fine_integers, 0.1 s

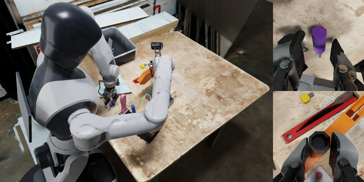R 579 99 216, 36 74 -57, 89 -46 -3, 29. L 238 97 20, -12 -12 -99, 68 -73 0, 33. Camera -51 -719 1037, 35 59 -73, 86 -51 0
57887,9919,21610,-20712,-12396,-10530,2913,23794,9702,1966,28524,11296,-2437,3287

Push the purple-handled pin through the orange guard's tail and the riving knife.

57888,9904,21586,-20692,-12412,-10545,0,23877,9617,1481,28529,11261,-2389,3175
